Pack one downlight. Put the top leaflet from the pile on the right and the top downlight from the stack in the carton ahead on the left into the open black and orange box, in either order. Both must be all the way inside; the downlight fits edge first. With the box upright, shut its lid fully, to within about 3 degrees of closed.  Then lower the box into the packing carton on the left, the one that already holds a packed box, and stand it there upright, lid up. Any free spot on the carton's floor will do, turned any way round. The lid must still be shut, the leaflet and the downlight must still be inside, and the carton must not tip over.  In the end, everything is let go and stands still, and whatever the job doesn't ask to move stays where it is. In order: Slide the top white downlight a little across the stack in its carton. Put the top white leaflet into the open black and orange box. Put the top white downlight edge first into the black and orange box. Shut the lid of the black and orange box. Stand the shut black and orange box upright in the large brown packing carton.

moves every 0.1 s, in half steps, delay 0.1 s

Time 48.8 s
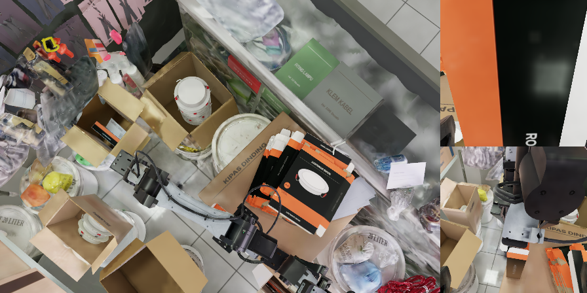C580 R544725208425546547550493586098 L513768236498600501435500424086

L500488500
L502488499
L502488499498500497482
L502488499498500497482
L502490499498500497472
L502488499498500497481
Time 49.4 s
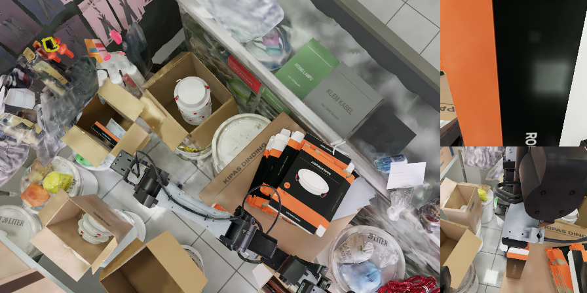C580 R544725208425546547550493586098 L513768236498600501435500424064

L502490499498500497460
L502490499498500497460
L498470504497500495460
L494452506496500493460
L474438527496496493460
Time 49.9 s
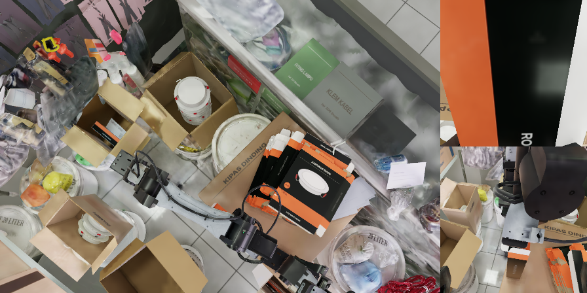C580 R544725208425546547550493586098 L513768236498600501435500424043

L456428547493492492490
L434430569492486486490
L419436587490480483490
L421448602490472483490
L433458607489468481490
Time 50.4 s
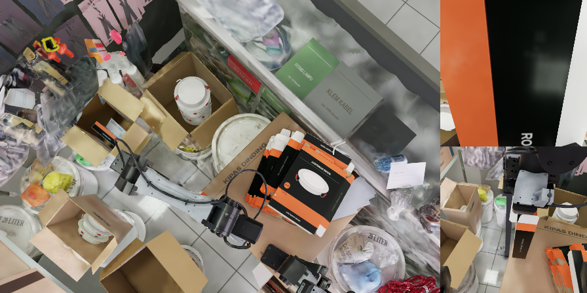C580 R544725208425546547550493586098 L499760249500600500442500419043

L459470627493456483490
L475480643495448487490
L488484656496442489490
L489488662497442490490
L481490660497440490490
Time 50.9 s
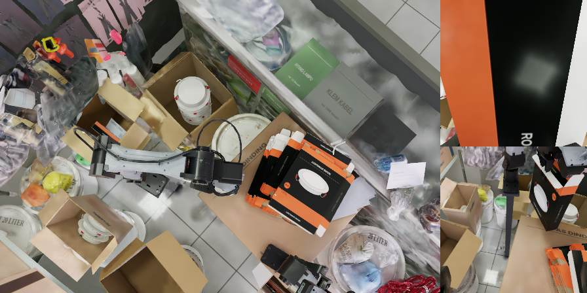C580 R544725208425546547550493586098 L493758281503600500480501402043

L472492656498440489490
L453500649499436491490
L439506645500432493490
L427516643501428495490
L422524644501424497490
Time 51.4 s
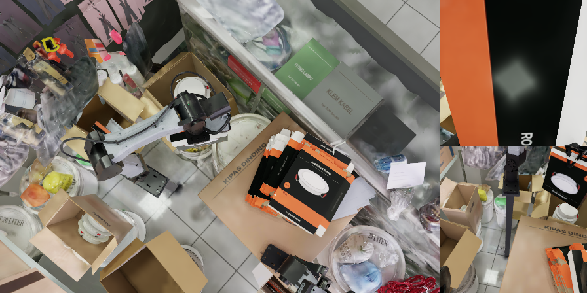C580 R544725208425546547550493586098 L481761315500600500532500405043

L414532637502422496490
L408540631503422498490
L394548616503418498490
L388552606506416499490
L378560593508416498490
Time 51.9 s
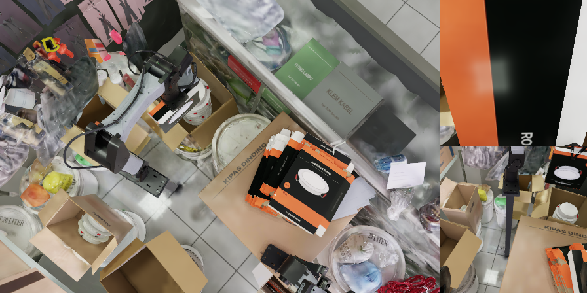C580 R544725208425546547550493586098 L462770338498600498575500434043

L372566585510414497490
L366568579511414498490
L365568578513414499490
L366566568513414499490
L365566559514412501490
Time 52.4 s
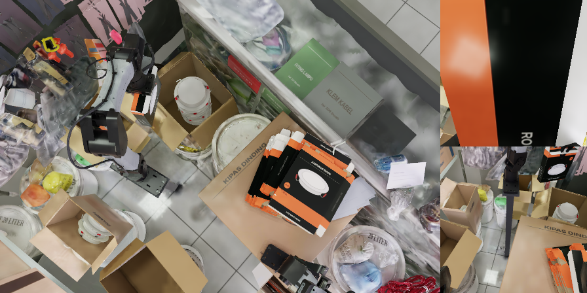C580 R544725208425546547550493586098 L433785351499600495599500488043

L367564542513412502490
L368564532513410502490
L369562522511410503490
L366560517512408505490
L367558518512412505490
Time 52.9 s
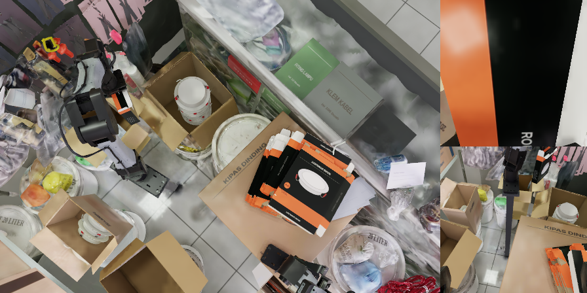C580 R544725208425546547550493586098 L402801355501600496585501552043

L365554519513416506490
L387556513513440506490
L407554511514462508490
L434540511514482508490
L454530509510494506490
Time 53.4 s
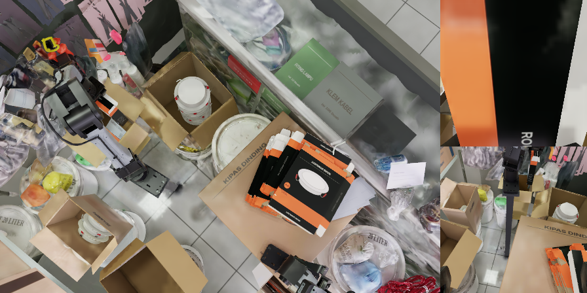C580 R544725208425546547550493586098 L382815353501600497559502581043

L480516505506500503490
L497506502503502501490
hold
hold
L497496502
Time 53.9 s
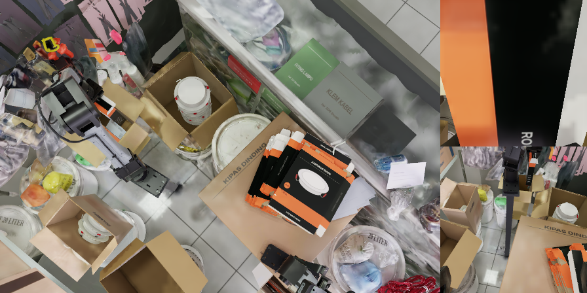C580 R544725208425546547550493586098 L381818352501600498558501581043

L497496502
L497496502
L498496504
L498496504
L499496503
L498496504
L498496504
L498496504
L498496504
L498496504
L497506502
L496518500503504501490
L489546493
L483572487
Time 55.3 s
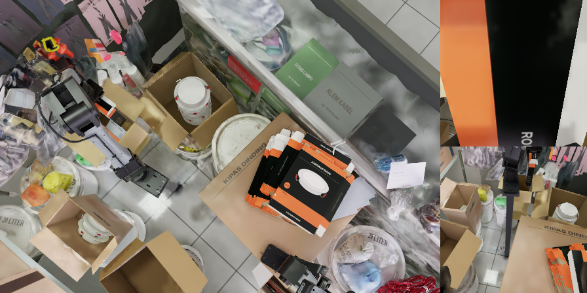C580 R544725208425546547550493586098 L381820352500600499560501580043

L478596483
L475604485
L476608495505502504490
L476610503508502505490
L479614508509502507490
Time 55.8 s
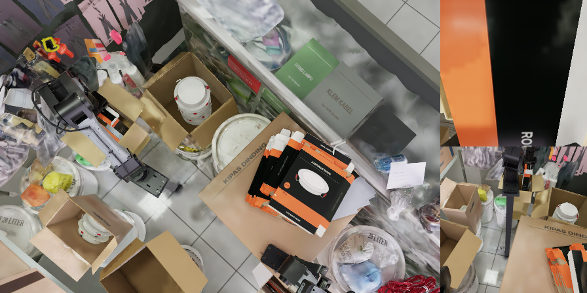C580 R544725208425546547550493586098 L379842346503600495560502580043

L480618509509502507490
L479620512509500507490
L476620519510500508490
L477618516509500507490
L478616518509500507490
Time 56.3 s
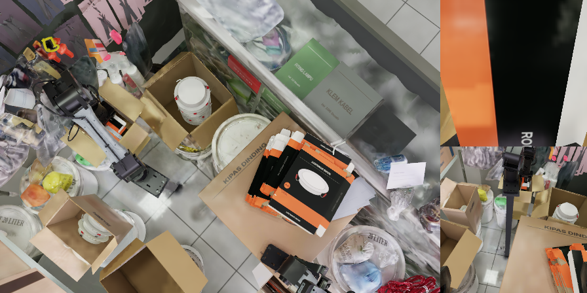C580 R544725208425546547550493586098 L379868344503600495560502580043

L478606518509500507490
L479598519509500507490
L483588519508500505490
L485584518506500503490
L488582514505500504490
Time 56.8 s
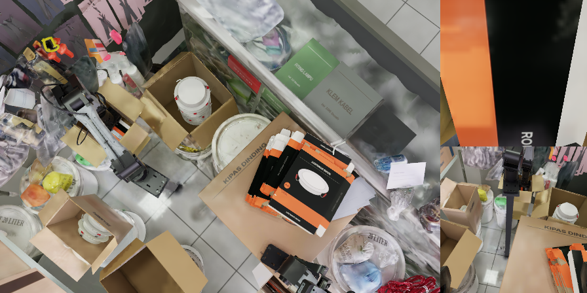C580 R544725208425546547550493586098 L378889346501600497560502580043

L493582511
L495570508
L497560506
L494544506
L493536509
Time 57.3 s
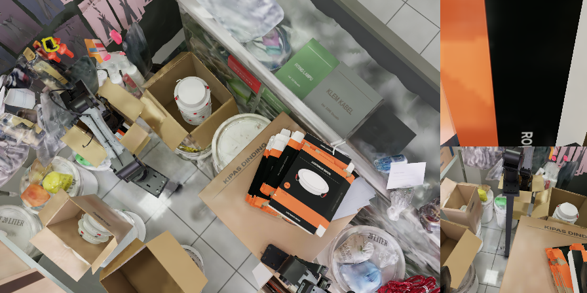C580 R544725208425546547550493586098 L378903346500600498560501580043

L492532507
L496532505
L498530501
L501528497
L502518496
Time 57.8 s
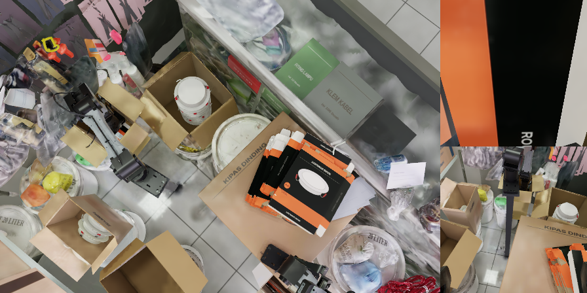C580 R544725208425546547550493586098 L376909348499600500560501580043

L502512496
L502510496
L501510495
L503510494
L503510494
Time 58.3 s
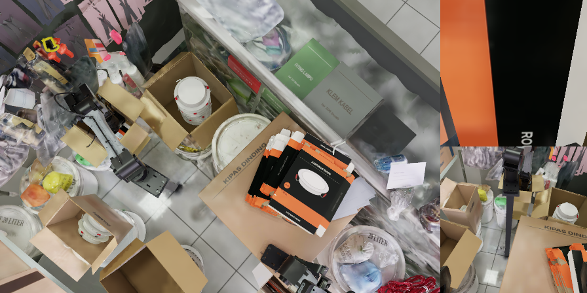C580 R544725208425546547550493586098 L376909348500600499560501580043

L504510495
L504510495
L504510495
L503510494
L501510495
L503510494
L504510495
L504510495
L504510495
L503510494500498500514
L503510494500498500512
L503508494500498500511
L504504495
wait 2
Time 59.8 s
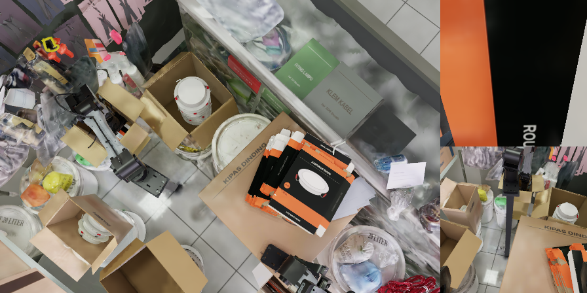C580 R544725208425546547550493586098 L377910347500600499560501580054

L497482502
L496468505
L496444505503500501500
L486420520505500504500
L470400536509500507500
L464394545511500507500
L471380533509498507500
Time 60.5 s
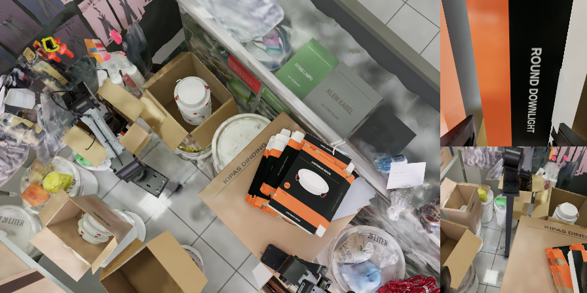C580 R544725208425546547550493586098 L379900344502600497560502580054

L483370515
L490360506503500501500
L489354504
L488346507
L494338501
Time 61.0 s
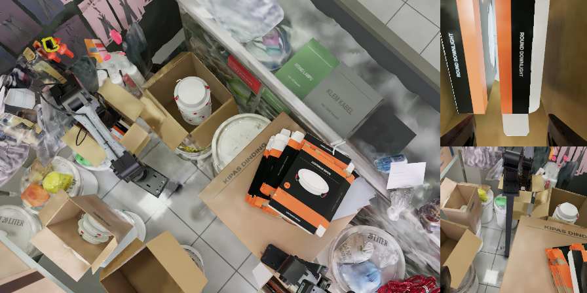C580 R544725208425546547550493586098 L378875345501600498560501580054

L498346501
L502356496
L505392492
L509422488495500496500
L508458490495500496500
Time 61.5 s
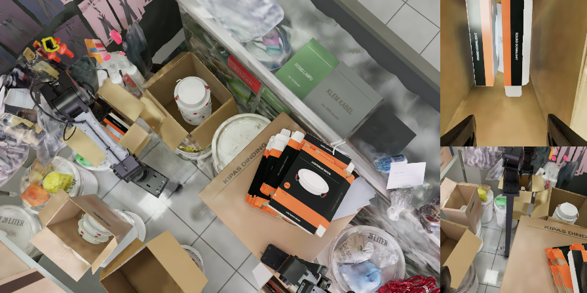C580 R544725208425546547550493586098 L377851346499600501560500580054

L506480494
L502484499
L499484503
L498484504
L497484506
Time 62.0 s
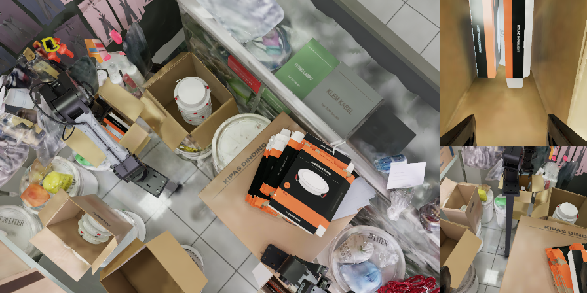C580 R544725208425546547550493586098 L378851345501600498560501580054

L495484508
L495484508
L495484508
L495484508
L495484508
L495486508
L497486506
L495488508
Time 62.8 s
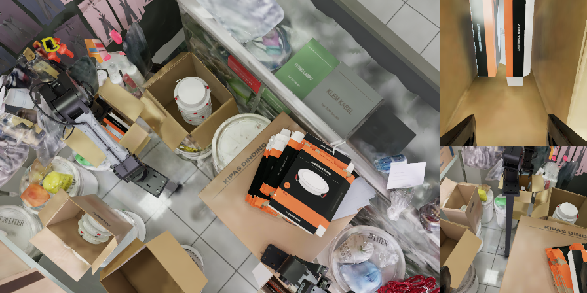C580 R544725208425546547550493586098 L378850345501600497560501580054

L494488506
L494490506
L495490508
L495490508
L495490508
L494490506
L494490506
L494490506
L498492504
L498494504
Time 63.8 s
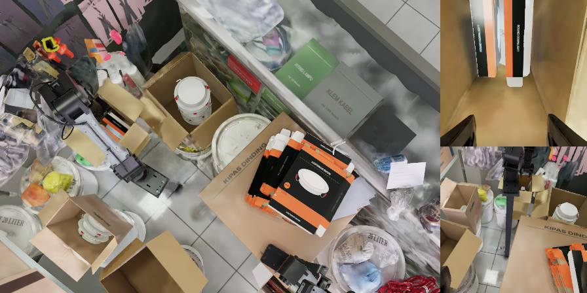C580 R544725208425546547550493586098 L378850345501600498560501580054

L498494504
L498494504
L498494504
L498494504
L498494504
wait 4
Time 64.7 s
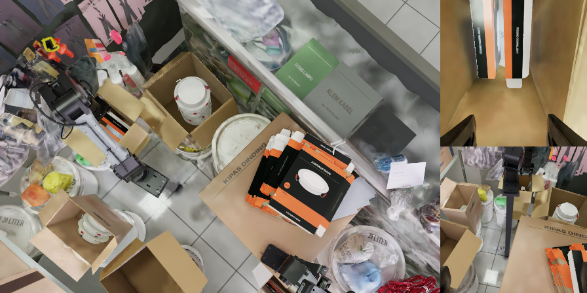C580 R544725208425546547550493586098 L377849346500600499560501580054

hold
hold
hold
hold
hold
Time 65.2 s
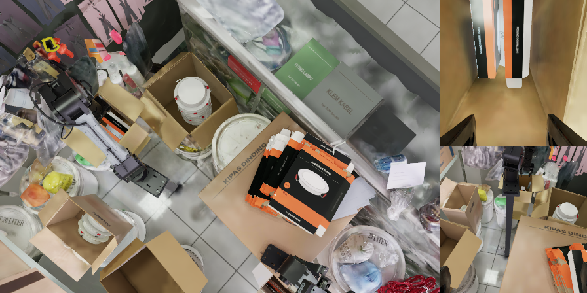C580 R544725208425546547550493586098 L377849346500600499560501580054

hold
hold
hold
hold
hold
